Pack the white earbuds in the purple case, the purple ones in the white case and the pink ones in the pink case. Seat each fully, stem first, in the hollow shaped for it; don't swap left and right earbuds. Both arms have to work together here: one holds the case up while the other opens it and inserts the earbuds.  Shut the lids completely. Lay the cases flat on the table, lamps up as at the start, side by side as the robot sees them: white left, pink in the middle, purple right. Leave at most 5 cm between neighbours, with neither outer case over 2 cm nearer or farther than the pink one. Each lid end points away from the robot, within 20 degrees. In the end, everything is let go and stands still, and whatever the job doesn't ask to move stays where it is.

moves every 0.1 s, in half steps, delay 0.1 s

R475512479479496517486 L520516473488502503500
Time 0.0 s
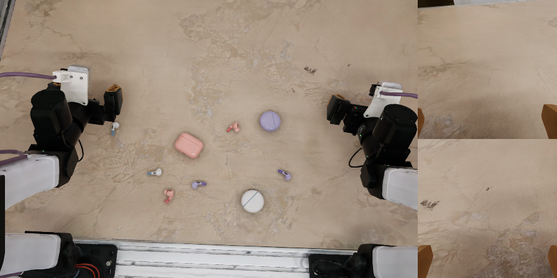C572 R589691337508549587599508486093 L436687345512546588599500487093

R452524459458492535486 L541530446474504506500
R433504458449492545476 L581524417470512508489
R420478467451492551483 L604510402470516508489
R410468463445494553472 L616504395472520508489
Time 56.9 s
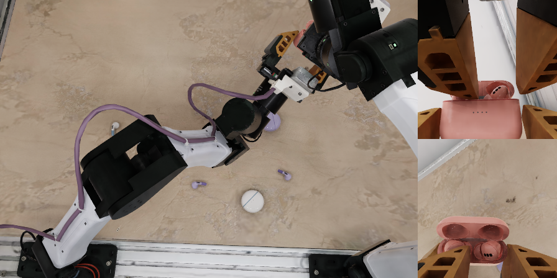C572 R552639339513578561582527449030 L549641342560460569580530448060

R515462489483494511500 L505518480498512504500
R520460495479494519500 L504544470495520512500
R524490495466496532500 L499582454487528523500
R525524485450494543500 L497606444482534529500
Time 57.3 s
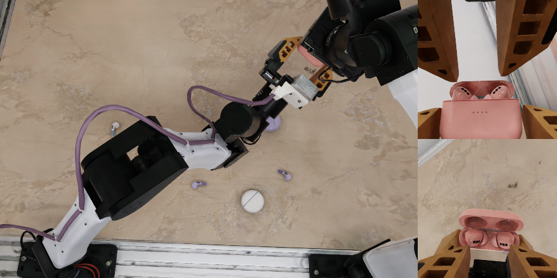C572 R551634336502585552581529449030 L550643337566461564575533442060

R521560477439496556500 L492602438480534529500
R515572475438498568500 L488584439481534525500
R516574473442504575495 L487562449485528519500
R516576473447510579495 L488546459487522515500
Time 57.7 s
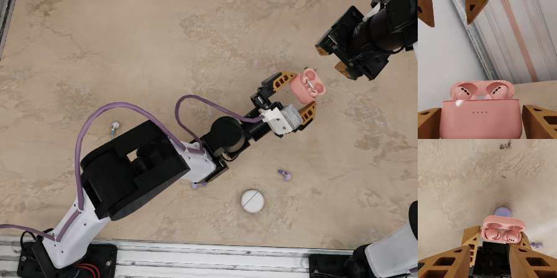C572 R556644333478594525571533437029 L550663328582479553557539428060

R517580479454512569494 L489522477490512509500
R516578491463514560494 L487504491492504504500
R502564496476508541494 L488494501494500502500
R494554502488504529494 L488492503494498500500
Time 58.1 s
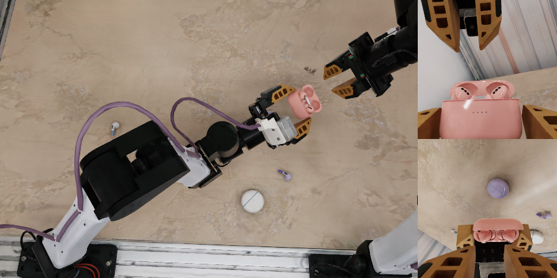C572 R559658327449586502552533421020 L550668324587484547549539422060

R495530512499502516494 L486494505494496500500
R501514518504500508494 L486494505494496500500
R507506522508500504495 L488494507494496502500
R511504519508500502495 L490498509496496502500
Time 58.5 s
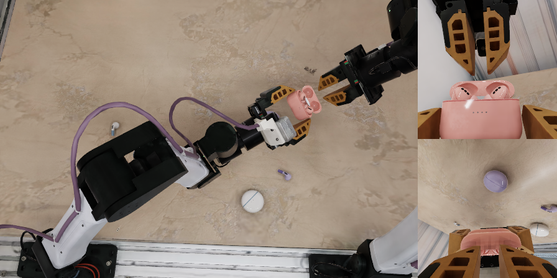C572 R557663326441581498548533419011 L549667323587484546549538421060

R513504517506500502495 L494508508496496504500
R511506515506500500495 L498516506496496504500
R511506513 L498518506496498504500
R511502511 L498512506
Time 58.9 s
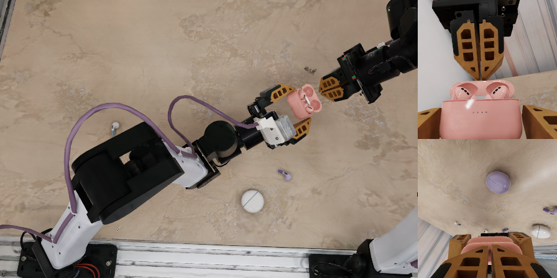C572 R557663327441580499548535420000 L549666323587485546549538421060

R508500506 L498510504
R506498504 L498508504
L498506504
L498506504
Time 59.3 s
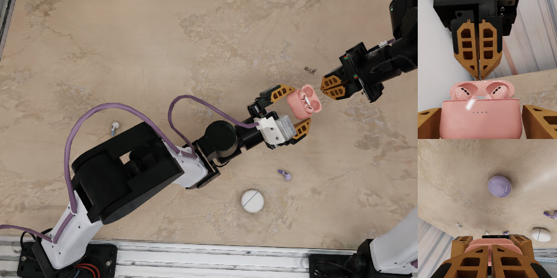C572 R558664328441580500548536420000 L549666323587485547548537421060

L498506502
L498506502
L498506502
L500506502
L500506502
L500506502
L500506502
L500506500
L500506500
L500504500
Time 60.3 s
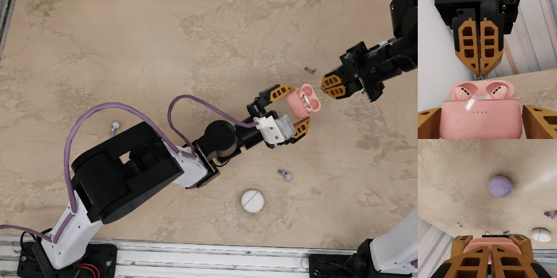C572 R558663329441581501548536420000 L549666323587485547549537421060

L500506500
L500504500
L500504500
hold
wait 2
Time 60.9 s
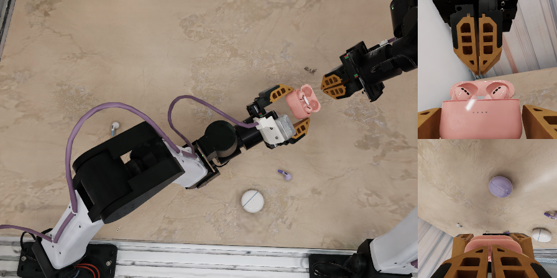C572 R558663329441581501548536420000 L549667323587486547549537421060

hold
R498520506500504500500
R495540514502508502500
R485554511500506502500
R476562501496504502500
R476542501
R480526501
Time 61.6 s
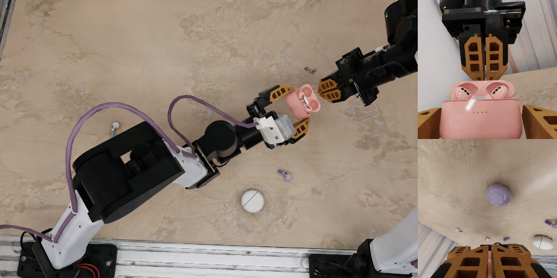C572 R558670329441581502546536419000 L549667323587486547549537421060

R478510495
R475502487496500502500
R477496481
R479486477
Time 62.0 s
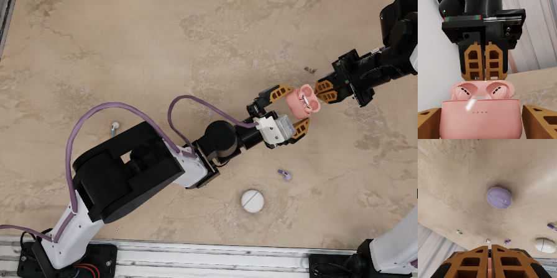C572 R557671330441581502546536419000 L549667323587486547549537421060

R481480477
R482472473
R480466471
R478460469500502502500
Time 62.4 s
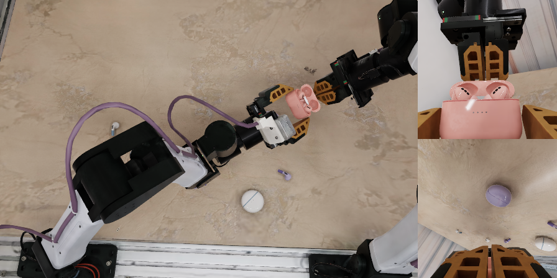C572 R556671329441581501546535418000 L549667323587486547549537421060

R474458469
R470462470
R470468468
R468476466
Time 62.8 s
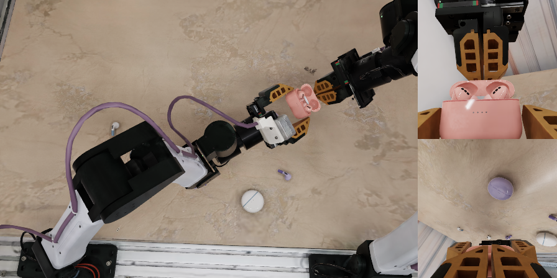C572 R555667327441581503545536418000 L548666323587485547549537421060

R468480466 L502504500
R464480466498498504500 L502506498
R460484466498496506500 L502504498
R466492470498498506500 L502504498
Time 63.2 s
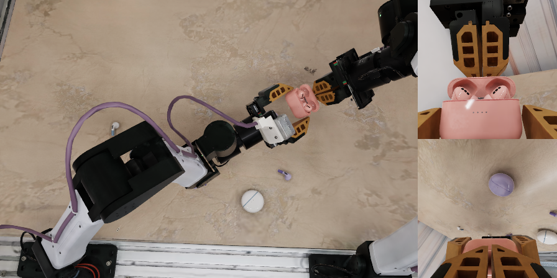C572 R554665326442582503546536419000 L548666323587485547549537422060

R473498476496498506500 L502504498
R477498479 L502504498
R477496481
R477496479
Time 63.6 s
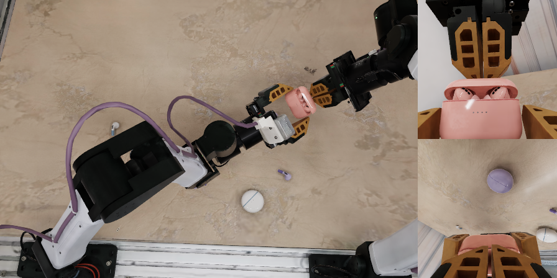C572 R553665325442582503546535419000 L548667323587485547549537421060

R477496481
R477496481
R477496481
R477494481
R479492481 L502496502
R479492483498498506500 L502496502
